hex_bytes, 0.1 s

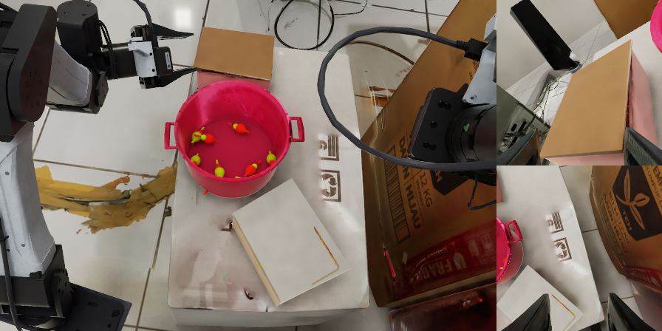R 248 396 221, 14 87 47, 95 1 -30, 39. L -46 622 497, 94 11 32, 19 60 -78, 56. Camera 1049, 9 91 41, 100 -10 0

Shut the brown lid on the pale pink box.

80080080080080080096F8807937AA7FF80580A48D
